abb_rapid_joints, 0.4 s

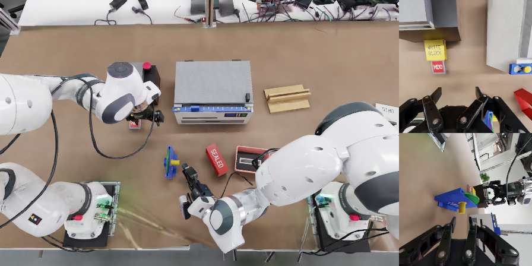R joints 66 39 32 -121 -115 106 73, 118 113 85, 77 49 -40, 46 -1 89, 35. L joints -32 -5 -7 -152 -5 144 -33, 308 274 119, -7 4 -100, -6 -100 -3, 85. Camera -14 35 938, 32 2 -95, 0 -100 -2
T_ROB_R: MoveAbsJ [65.8,39.2,31.5,-120.8,-115.3,106.5,72.7], vmax, fine, tool0;
T_ROB_R: g_MoveTo 35.1;
T_ROB_L: MoveAbsJ [-31.8,-4.6,-6.6,-151.8,-4.7,143.6,-32.7], vmax, fine, tool0;
T_ROB_L: g_MoveTo 84.8;

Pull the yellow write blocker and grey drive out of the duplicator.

T_ROB_R: MoveAbsJ [66.0,39.9,31.3,-120.2,-115.4,106.4,72.6], vmax, fine, tool0;
T_ROB_R: g_MoveTo 35.5;
T_ROB_L: MoveAbsJ [-28.0,-1.9,-3.6,-155.1,2.6,155.4,-31.2], vmax, fine, tool0;
